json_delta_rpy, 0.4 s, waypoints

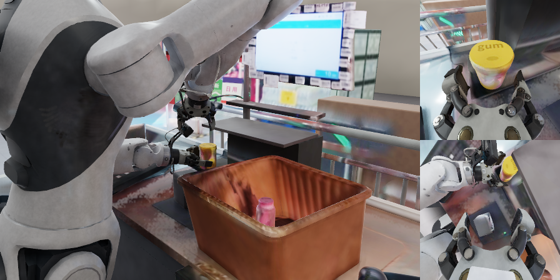R 399 71 221, 32 50 -81, 85 -53 0, 94. L 544 175 55, 90 -39 -19, -39 -92 0, 103. Camera -317 -750 483, 66 70 -27, 72 -69 -1

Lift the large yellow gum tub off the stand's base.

{"right": {"position": {"x": 0.0, "y": -0.3, "z": -0.1}, "rotation": {"roll": 0.0, "pitch": 0.0, "yaw": -0.1}, "grip": 0.79}, "left": {"position": {"x": 8.1, "y": -5.1, "z": -1.0}, "rotation": {"roll": -0.4, "pitch": 0.0, "yaw": 0.0}, "grip": 0.52}}
